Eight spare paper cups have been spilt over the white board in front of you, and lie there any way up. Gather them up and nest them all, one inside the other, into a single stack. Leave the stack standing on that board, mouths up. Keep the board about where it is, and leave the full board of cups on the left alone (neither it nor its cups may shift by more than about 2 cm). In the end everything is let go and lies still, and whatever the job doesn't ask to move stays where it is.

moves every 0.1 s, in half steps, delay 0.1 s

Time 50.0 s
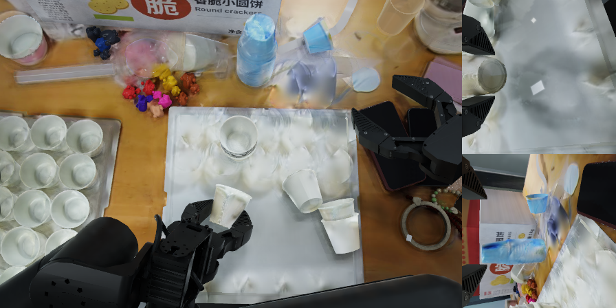C576 R555655315443543570423500437084e649586217 L499682269532583546408515536055e410639214

L507498491523524513500
L505500489517520512500
L505500491507512507500
L504500497
hold
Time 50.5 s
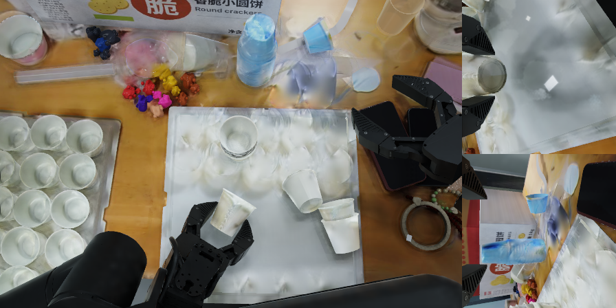C576 R555655315443543570423500437084e649586217 L500682268532579553414500552055e410640214

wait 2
L502518500
L502534500
L499544494
L497544494
L497536494
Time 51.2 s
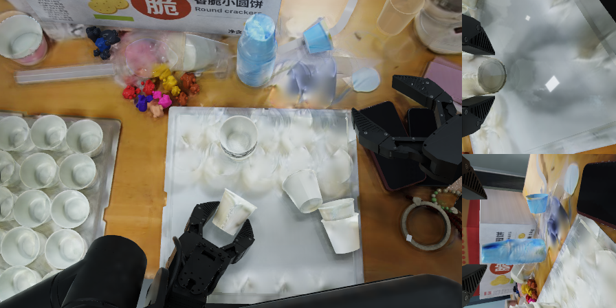C576 R555655315443543570423500437084e649586217 L500688268532578553415500552055e410640212

L499526494
L499514496500500500520
L498508498500500500520
L498504498498500500516
L500502498498500500506
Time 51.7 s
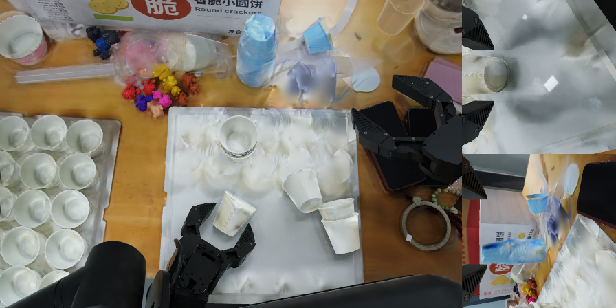C576 R555655315443543570423500437084e649586217 L500692268532579553415500552072e410640210

L495476493500500500514
L490450487500500500513
L493442493494500503510
L496446501485502506500
L503464523477504509500
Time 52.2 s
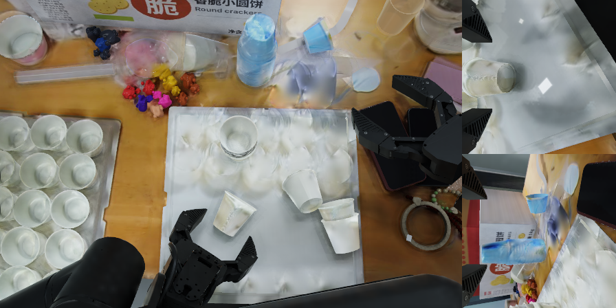C576 R555655315443543570423500437084e649586217 L499682263531583546415502553085e411638217

L504484535470504512500
L507494539468504514500
L506494537466504514500e523446622
L506494535466504516500e520430619
L500492536470504516500
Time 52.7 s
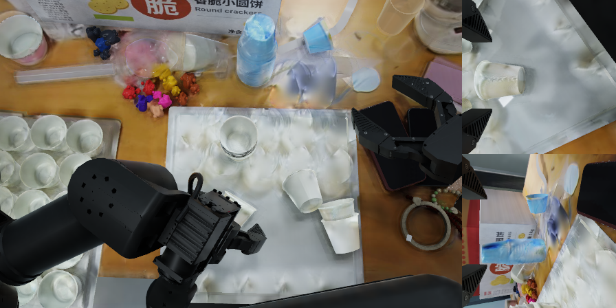C576 R555655315443543570423500437084e649586217 L501679269524595519417510555085e419634240

L501496524481502510500
L502498520483502508500
L504498513481504508500e515444556
L504496521483502510500e515432560
L496496520487500510500
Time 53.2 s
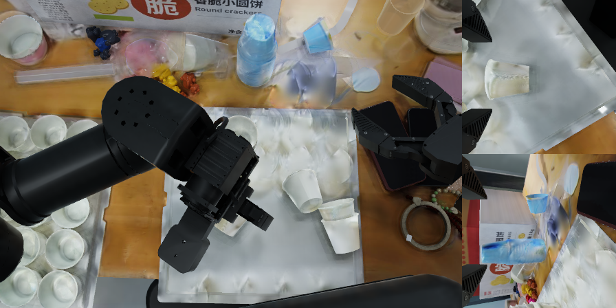C576 R555655315443543570423500437084e649586217 L503678274516599498418515555085e425621257

L500498514485502506500
L501498512483502506500e524452537
L502498514485502508500e525444541
L496498514493502507500
L497500506
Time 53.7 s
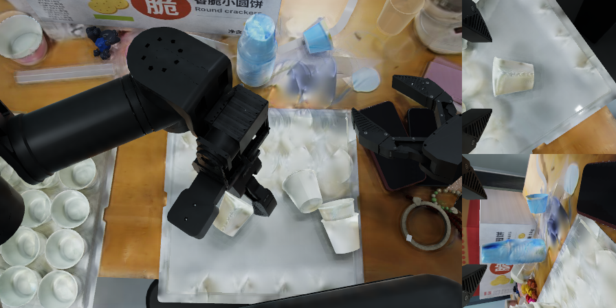C576 R555655315443543570423500437084e649586217 L503677276510598486418517555085e430612266

hold
hold
hold
L506530497
L511558495500498498500
L512570487
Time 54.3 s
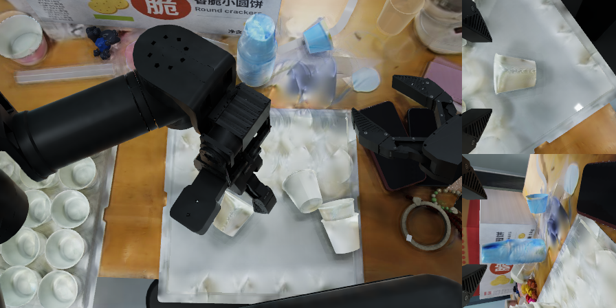C576 R555655315443543570423500437084e649586217 L504683276511598486418516555085e431613266

L512566487
L509548489e511520493
L505532493
L500516498502500500475
L500506498500500500475
